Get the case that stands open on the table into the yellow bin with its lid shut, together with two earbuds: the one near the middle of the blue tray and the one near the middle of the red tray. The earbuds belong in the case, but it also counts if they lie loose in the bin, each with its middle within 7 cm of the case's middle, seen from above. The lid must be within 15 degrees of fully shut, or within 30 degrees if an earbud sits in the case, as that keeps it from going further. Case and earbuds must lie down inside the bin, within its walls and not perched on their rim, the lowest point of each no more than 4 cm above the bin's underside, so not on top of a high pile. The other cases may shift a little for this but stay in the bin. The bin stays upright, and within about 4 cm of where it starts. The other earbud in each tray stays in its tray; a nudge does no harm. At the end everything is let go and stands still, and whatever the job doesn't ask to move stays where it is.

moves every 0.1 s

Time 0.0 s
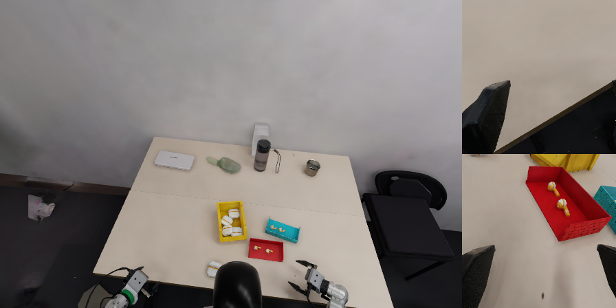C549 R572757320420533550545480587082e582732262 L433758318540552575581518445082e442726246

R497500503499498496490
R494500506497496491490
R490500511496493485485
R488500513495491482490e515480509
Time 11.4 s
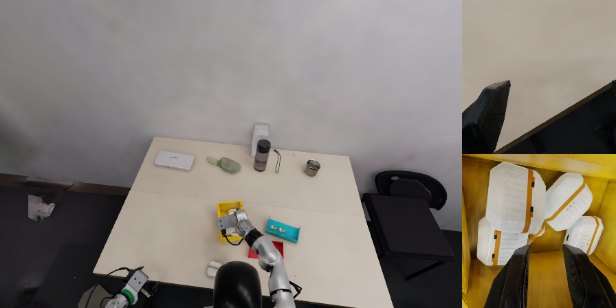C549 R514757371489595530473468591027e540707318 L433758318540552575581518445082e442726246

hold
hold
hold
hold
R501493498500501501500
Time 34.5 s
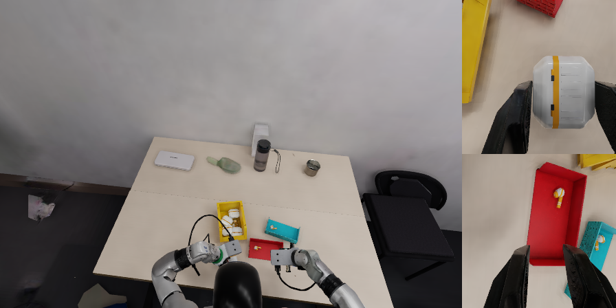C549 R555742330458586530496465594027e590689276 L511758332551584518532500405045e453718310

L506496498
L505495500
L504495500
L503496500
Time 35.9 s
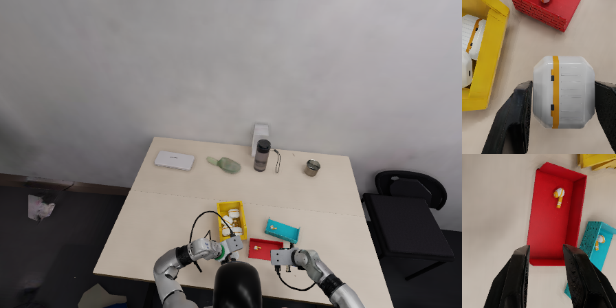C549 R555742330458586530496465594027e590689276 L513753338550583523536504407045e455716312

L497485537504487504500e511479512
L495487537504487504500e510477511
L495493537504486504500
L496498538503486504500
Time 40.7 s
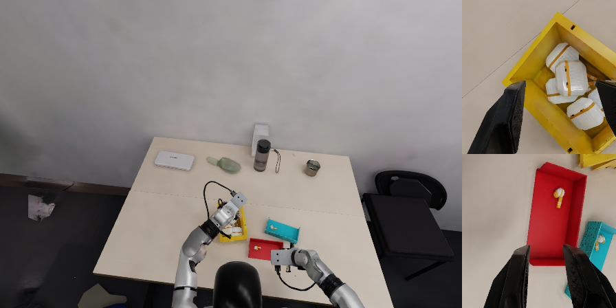C549 R555742330458586530496465594027e590689276 L510739379518579559573530438056e479698320

hold
hold
hold
hold
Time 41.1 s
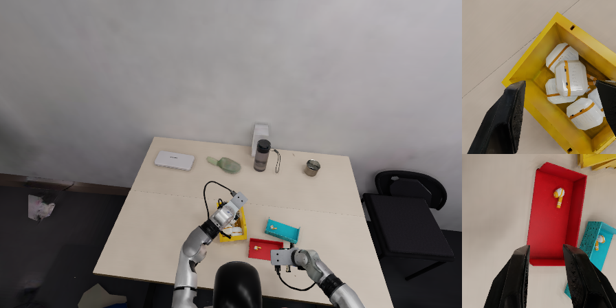C549 R555742330458586530496465594027e590689276 L510739379518579559573529438056e479698320

hold
hold
hold
hold
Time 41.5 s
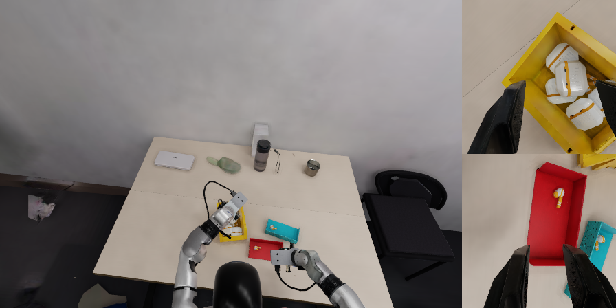C549 R555742330458586530496465594027e590689276 L510739379518579559573529438056e479698320

hold
hold
hold
hold
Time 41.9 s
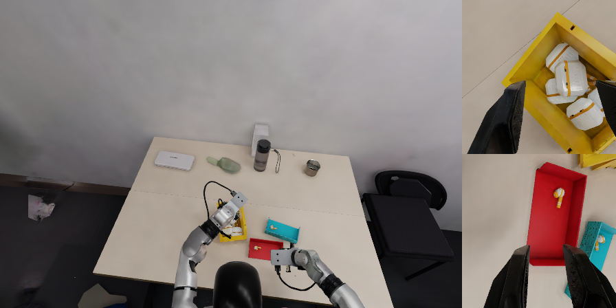C549 R555742330458586530496465594027e590689276 L510739379518579559573529438056e479698320

done
